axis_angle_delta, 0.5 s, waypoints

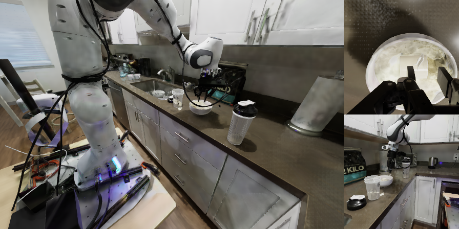R 586 -76 318, 11 15 -98, -72 69 3, 35. Camera -26 -493 628, 56 65 -51, 76 -65 1

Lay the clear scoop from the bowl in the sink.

position: -0.3 -0.3 -3.1; rotation: -0.13 -0.61 0.78 2.9; gripper: 3.5
